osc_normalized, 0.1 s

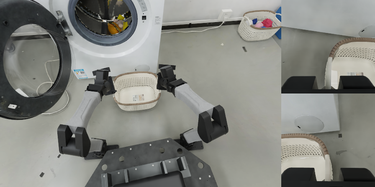R 345 -122 135, 70 18 -70, 2 -97 -24, 8. L 327 160 148, 64 -14 -76, 4 -98 21, 8. Camera -180 18 950, 51 -3 -86, -8 -100 -2

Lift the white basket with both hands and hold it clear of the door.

[-0.001, -0.002, 0.073, 0.002, -0.005, 0.005, 1.00, 0.003, 0.004, 0.073, -0.003, -0.003, 0.000, 1.00]
